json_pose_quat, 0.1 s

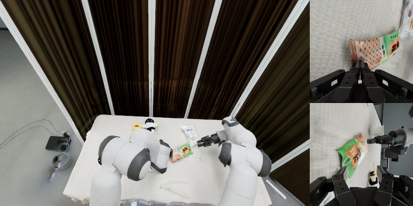R 566 -280 91, -21 91 -37, -7 36 93, 56. L 469 -55 47, 21 -57 -79, 29 -74 61, 1. Camera -45 60 1150, 70 3 -72, 6 -100 3
{"right": {"position": [0.566, -0.280, 0.091], "rotation": [0.066, 0.088, -0.823, -0.557], "gripper": 0.056}, "left": {"position": [0.469, -0.055, 0.047], "rotation": [0.316, 0.931, 0.174, 0.055], "gripper": 0.001}}

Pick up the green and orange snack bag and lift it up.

{"right": {"position": [0.566, -0.280, 0.090]}, "left": {"position": [0.478, -0.056, 0.032], "rotation": [0.318, 0.930, 0.174, 0.057], "gripper": 0.000}}
